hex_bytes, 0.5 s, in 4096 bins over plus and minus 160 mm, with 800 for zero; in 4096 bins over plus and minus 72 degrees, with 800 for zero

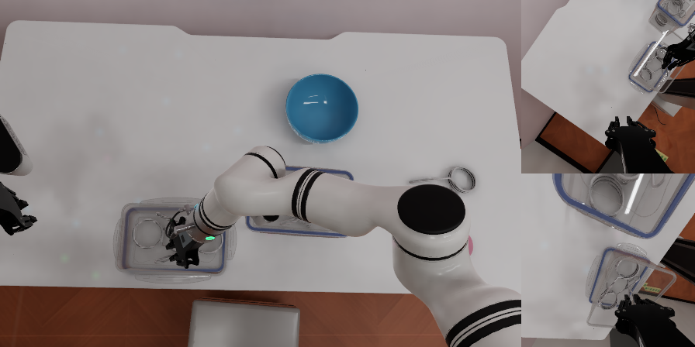R -135 783 55, -44 87 -22, 36 -5 -93, 16. L -373 702 112, 0 100 0, 57 0 -82, 25. Camera 846, 3 97 25, 100 -3 0

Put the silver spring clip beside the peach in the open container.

9878854CE81A8396A1BB7800800800800800800992
